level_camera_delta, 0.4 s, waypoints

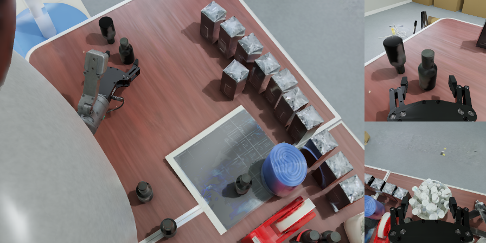R 366 659 62, 54 57 62, 74 2 -67, 69. L -152 924 538, 29 26 92, 95 0 -30, 69. Camera 974, 0 93 38, 100 0 0

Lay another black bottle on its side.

L507512521500500500487
